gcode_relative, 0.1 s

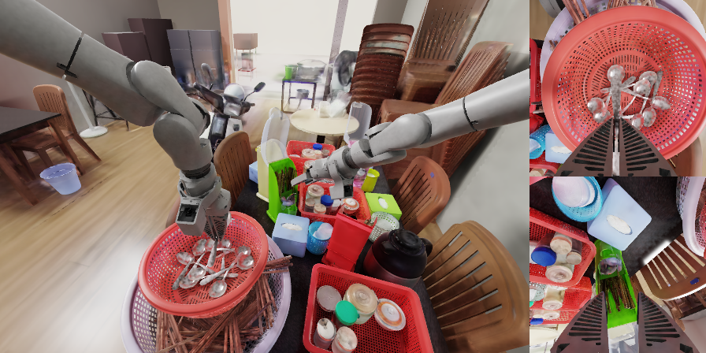R 672 -102 277, 54 43 -73, -42 88 21, 53. L 430 155 273, 13 -3 -99, 10 100 -2, 7. Base. Camera 53 25 746, 81 1 -58, 1 -100 1

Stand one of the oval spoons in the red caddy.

T1 G91 G1 X-6.3 Y0.3 Z2.0 A2.1 B2.6 C-1.7 S55.0
T2 G91 G1 X3.7 Y-3.3 Z2.5 A0.6 B-1.9 C-3.0 S0.0
